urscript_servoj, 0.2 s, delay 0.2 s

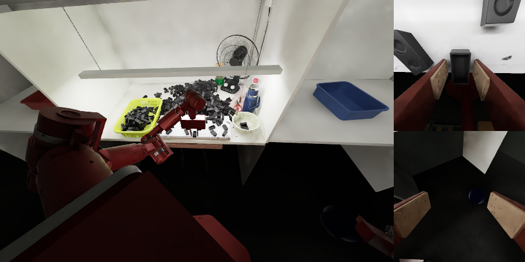R joints 118 -77 -86 -77 19 52 -10, 592 -396 -26, 76 2 -65, 3 -100 0, 74. L joints 38 79 -69 -73 -24 113 -54, 483 457 14, 0 0 -100, 60 -80 0, 33. Base. Head 42 50. Camera 110 51 663, 46 47 -75, 66 -75 -6
servoj([2.0577, -1.3395, -1.5064, -1.3501, 0.3236, 0.9063, -0.1734]) # right
rq_move(0) # right
servoj([0.6698, 1.3779, -1.2099, -1.2683, -0.4251, 1.9790, -0.9501]) # left
rq_move(142) # left
set_base([0.000, 0.000, 0.0000])
set_head([0.7326, 0.8721])

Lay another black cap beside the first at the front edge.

servoj([0.6373, 1.3573, -1.2056, -1.3086, -0.4607, 2.0430, -0.8652]) # left
rq_move(72) # left
set_base([0.000, 0.000, -0.0002])
